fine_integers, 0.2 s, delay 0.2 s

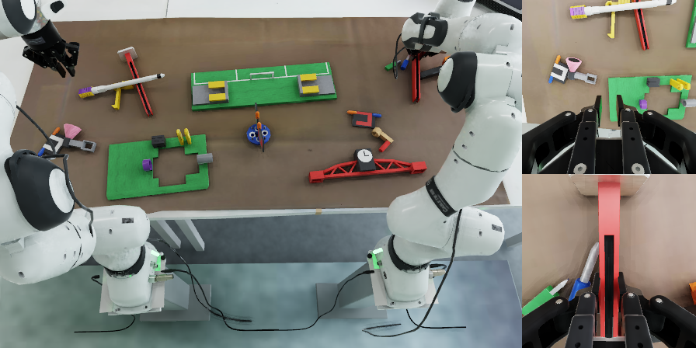R 698 -561 33, 22 -3 -97, -15 -99 0, 19. L 412 521 320, 0 0 -100, 7 -100 0, 21. Camera -249 16 1089, 42 0 -91, -2 -100 -1
69755,-56069,3284,30984,-2388,3548,1900,41197,52052,31976,-31395,-1139,-9,2148

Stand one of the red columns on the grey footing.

69947,-56062,3567,30983,-2388,3546,3,41194,52055,31980,-31398,-1144,-11,2158
